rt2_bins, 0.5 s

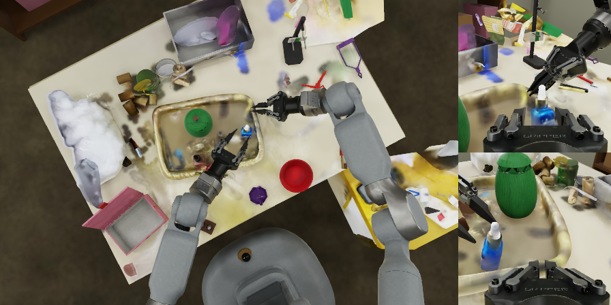R 621 -277 48, 40 70 -60, 87 -49 1, 9. L 564 -202 80, 44 -81 -40, -85 -51 9, 44. Camera 469 -108 1263, 5 -3 -100, -47 -88 0

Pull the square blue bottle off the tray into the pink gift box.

0 128 127 125 128 128 129 234 133 118 123 128 128 128 142
